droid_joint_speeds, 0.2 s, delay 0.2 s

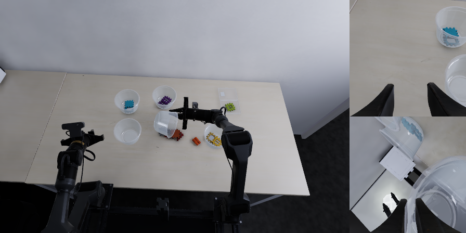R joints 13 128 -77 96 67 3, 414 3 149, 13 97 -21, -73 -5 -68, 8. L joints 12 41 -29 4 35 -4, 221 356 221, 73 19 -65, 25 -97 -1, 36. Camera -129 -45 1052, 50 3 -87, 10 -99 2

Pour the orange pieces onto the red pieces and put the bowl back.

[-0.02, -0.16, -0.41, -0.91, -0.29, 0.39, 0.97, 0.00, 0.00, 0.00, 0.00, 0.00, 0.00, 0.63]
